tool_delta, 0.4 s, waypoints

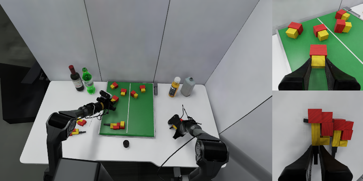R 300 981 375, 6 97 23, 73 -20 65, 11. L -135 958 571, 45 62 64, 83 -2 -56, 28. Camera 1027, 2 82 57, 100 -3 0

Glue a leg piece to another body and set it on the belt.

R551447445493503446489 L491549412511488441472
